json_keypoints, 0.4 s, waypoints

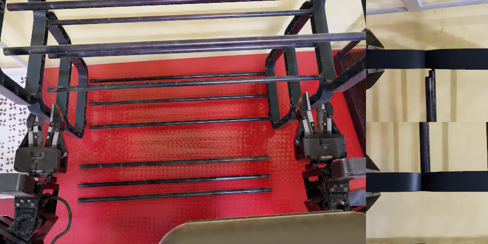R 342 -218 259, 100 0 1, 0 -100 -4, 23. L 344 308 265, 100 -6 -1, -6 -100 -4, 23. Camera 164 50 902, 22 -1 -97, -5 -100 0
{"right": {"points": [222.0, -218.2, 258.4, 342.0, -196.9, 259.8, 342.0, -239.7, 258.1]}, "left": {"points": [223.9, 314.9, 265.6, 342.4, 286.3, 263.8, 345.0, 328.9, 265.5]}}

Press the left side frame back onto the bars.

{"right": {"points": [222.0, -218.2, 258.3, 342.0, -208.3, 259.4, 342.0, -228.3, 258.6]}, "left": {"points": [224.2, 307.4, 265.2, 343.4, 290.3, 264.1, 344.6, 310.2, 264.8]}}
